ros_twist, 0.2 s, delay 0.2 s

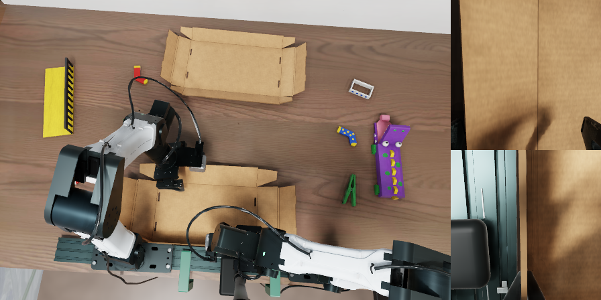R 40 -18 40, 4 22 -97, 100 1 4, 2. L 222 147 30, -20 -34 -92, -98 -2 22, 83. Camera 10 23 925, 31 1 -95, 6 -100 1

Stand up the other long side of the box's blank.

right_twist: {linear: {x: 0.000, y: 0.000, z: 0.000}, angular: {x: 0.00, y: 0.00, z: 0.00}}
right_gripper: {position: 0.000}
left_twist: {linear: {x: -0.001, y: -0.008, z: 0.022}, angular: {x: -0.03, y: -0.04, z: 0.01}}
left_gripper: {position: 0.060}
